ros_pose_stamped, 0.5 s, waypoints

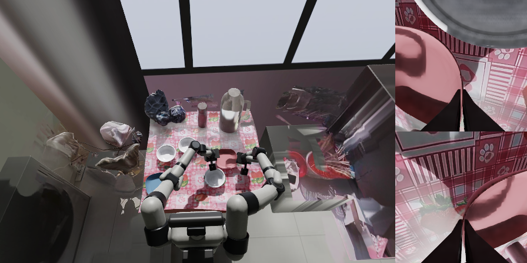R 491 -267 43, 24 37 -90, 3 92 39, 3. L 505 -121 45, 7 -37 -93, -3 93 -37, 2. Camera -146 -22 1347, 56 1 -83, -1 -100 -3
right_pose: {position: {x: 0.4909, y: -0.2665, z: 0.0427}, orientation: {x: 0.039, y: 0.974, z: 0.194, w: 0.115}}
right_gripper: {position: 0.0026}
left_pose: {position: {x: 0.5054, y: -0.1211, z: 0.0453}, orientation: {x: -0.022, y: 0.981, z: -0.190, w: 0.030}}
left_gripper: {position: 0.0023}

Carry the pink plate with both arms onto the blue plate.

right_pose: {position: {x: 0.4926, y: -0.2661, z: 0.0893}, orientation: {x: 0.036, y: 0.974, z: 0.190, w: 0.116}}
right_gripper: {position: 0.0000}
left_pose: {position: {x: 0.5080, y: -0.1200, z: 0.0902}, orientation: {x: -0.026, y: 0.981, z: -0.189, w: 0.034}}
left_gripper: {position: 0.0000}
